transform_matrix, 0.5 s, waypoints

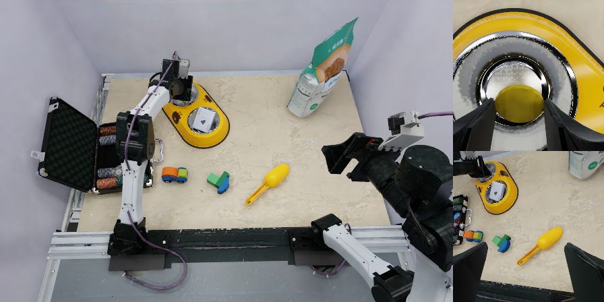R 126 -259 428, 91 22 -35, 9 -93 -35, 85. L 604 180 51, 67 -18 -72, -24 -97 2, 49. Camera -158 4 979, 46 0 -89, -2 -100 -1
right matrix: 0.402 0.092 0.911 0.126 -0.291 -0.931 0.223 -0.259 0.868 -0.354 -0.348 0.428; gripper: 0.085
left matrix: 0.706 -0.238 0.667 0.604 -0.157 -0.971 -0.179 0.180 0.691 0.022 -0.723 0.051; gripper: 0.049

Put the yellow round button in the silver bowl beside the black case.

right matrix: 0.402 0.093 0.911 0.126 -0.290 -0.931 0.223 -0.259 0.868 -0.354 -0.347 0.428
left matrix: 0.711 -0.195 0.676 0.608 -0.140 -0.981 -0.135 0.188 0.690 0.002 -0.724 0.031; gripper: 0.005
